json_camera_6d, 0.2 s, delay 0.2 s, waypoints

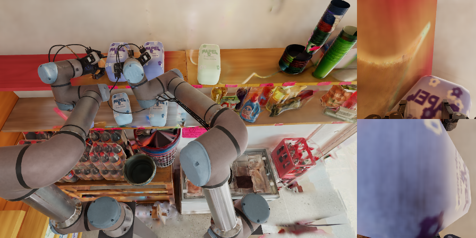R -237 -290 1017, -23 -39 89, -2 -91 -40, 0. L -366 -289 1015, 45 -38 81, -2 -91 -41, 48. Camera 1096, -1 -57 -82
{"right": {"position": [-0.237, -0.290, 1.017], "rotation": [-0.974, 0.107, -0.199, -0.018, -0.915, -0.403], "gripper": 0.000}, "left": {"position": [-0.366, -0.289, 1.015], "rotation": [-0.892, -0.169, 0.419, -0.021, -0.911, -0.412], "gripper": 0.048}}

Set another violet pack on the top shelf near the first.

{"right": {"position": [-0.235, -0.290, 1.015], "rotation": [-0.972, 0.113, -0.207, -0.020, -0.914, -0.405], "gripper": 0.000}, "left": {"position": [-0.367, -0.290, 1.016], "rotation": [-0.889, -0.172, 0.425, -0.020, -0.911, -0.411], "gripper": 0.047}}
